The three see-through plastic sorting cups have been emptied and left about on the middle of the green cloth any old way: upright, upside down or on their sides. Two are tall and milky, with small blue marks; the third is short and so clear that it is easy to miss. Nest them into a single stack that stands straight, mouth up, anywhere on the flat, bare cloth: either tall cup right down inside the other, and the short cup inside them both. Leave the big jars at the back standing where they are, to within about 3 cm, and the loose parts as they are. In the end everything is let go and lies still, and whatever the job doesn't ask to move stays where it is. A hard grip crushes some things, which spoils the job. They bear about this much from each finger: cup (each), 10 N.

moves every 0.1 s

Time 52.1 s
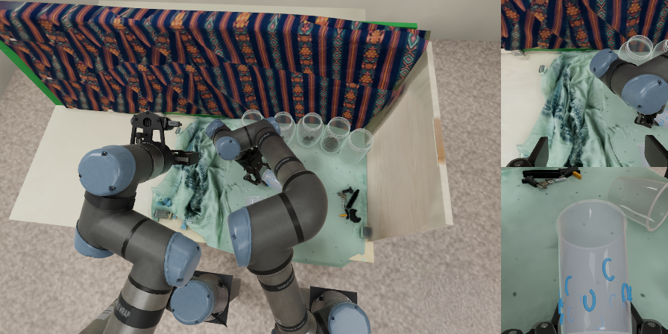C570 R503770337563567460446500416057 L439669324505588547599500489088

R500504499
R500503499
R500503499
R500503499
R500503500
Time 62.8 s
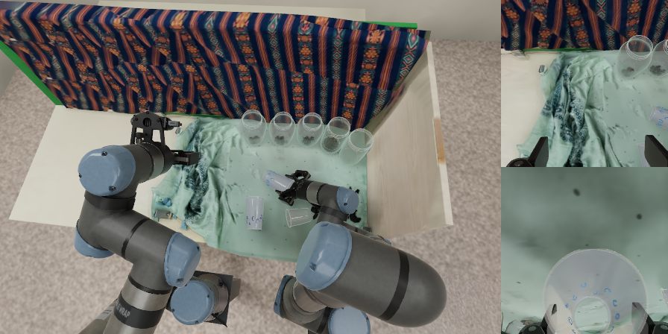C570 R512764331441570540444500417071 L439669324505588547599500489088

R500503501
R500503501
R500503500
R500503500
R500503500
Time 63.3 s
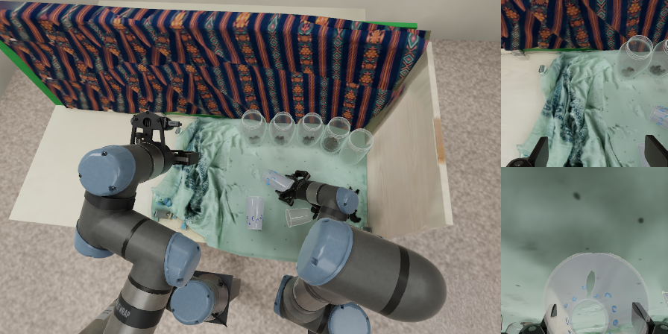C570 R512765331441570540444500417071 L439669324505588547599500489088

R500504500
R500504500
R500504500
R500504500
R500504500
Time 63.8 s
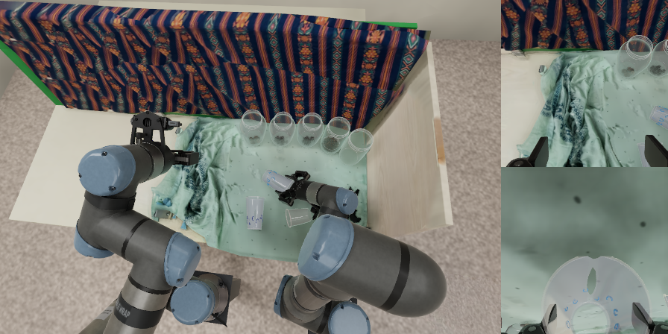C570 R512766331441570540444500417071 L439669324505588547599500489088

R500500500
R500500500
hold
hold
R500485500
R500469500
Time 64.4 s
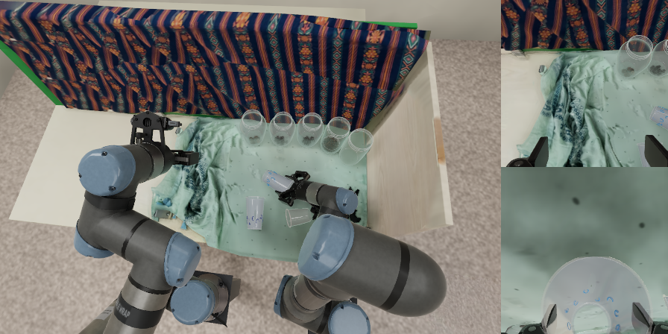C570 R512765331441570540444500417071 L439669324505588547599500489088

R500455501
R500445501
R500455501
R500468500
R500481500
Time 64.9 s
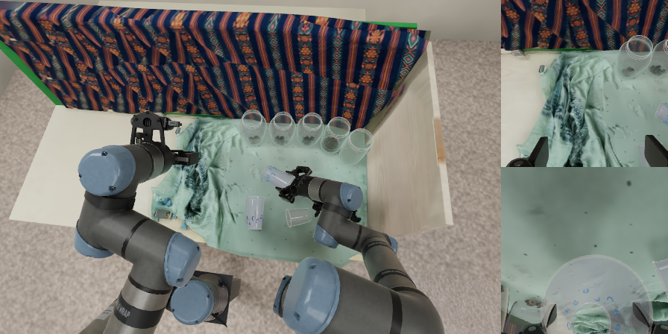C570 R512754331441570540444500417071 L439669324505588547599500489088

R501490500
R501495501
R501497501
R501498501
hold
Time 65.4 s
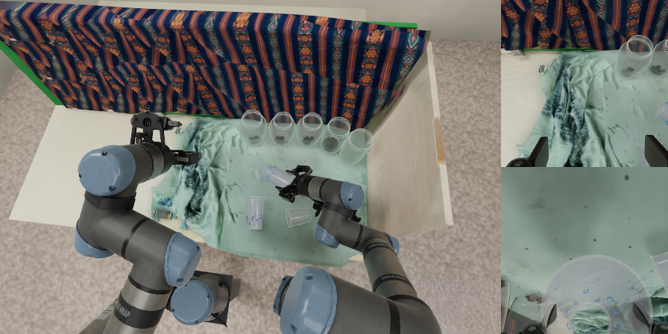C570 R512751331441570540444500417071 L439669324505588547599500489088

hold
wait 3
R504499499496500494500
R508498498491500488500
R511496497487500482500
R514494496484500478500
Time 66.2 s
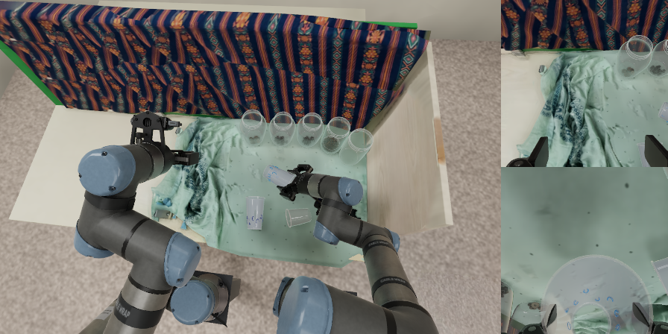C570 R514751331447577536444499417071 L439669324505588547599500489088

R516494496482501476500
R516493495482501475500
R517494495482501475500
R517495495482501474500
R517496495482501474500
